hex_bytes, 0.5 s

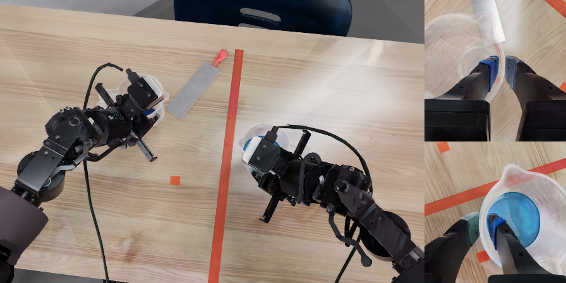R 77 658 163, -53 77 37, 46 -10 88, 6. L -113 657 266, 45 76 46, 61 11 -79, 6. Camera 763, 0 95 31, 100 0 0

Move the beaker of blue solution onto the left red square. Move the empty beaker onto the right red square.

7BC8447537F37FB827FFF8B58E97AB79D81B876FFF
